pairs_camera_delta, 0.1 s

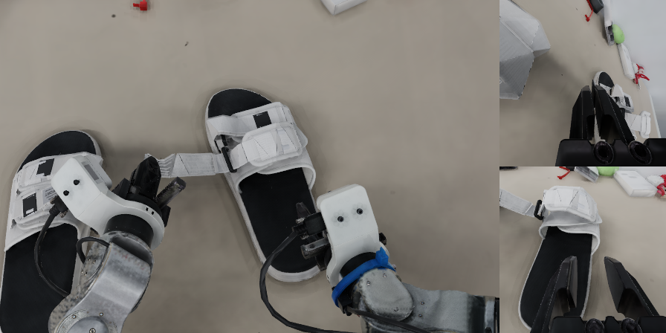R 77 46 657, -31 -56 77, 93 -35 12, 32. L -115 -2 658, 6 -62 78, 66 -57 -50, 2. Camera 661, 0 -45 -89

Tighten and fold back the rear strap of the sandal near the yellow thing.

R: position x=+2 y=+0 z=-1 rotation rx=+3.1 ry=+4.2 rz=+7.9 grip=-1 | L: rotation rx=+0.0 ry=+0.0 rz=-0.1 grip=-2
